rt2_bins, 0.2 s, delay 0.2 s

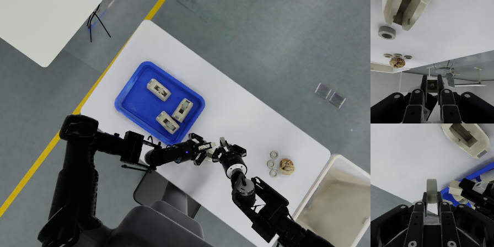R 347 -16 176, 36 35 -87, -71 71 0, 18. L 308 30 148, 57 -58 -58, 71 70 -1, 17. Camera 306 148 1003, 3 2 -100, 56 -83 0

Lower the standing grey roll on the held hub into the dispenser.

0 128 128 128 128 128 128 255 135 123 131 130 131 128 252
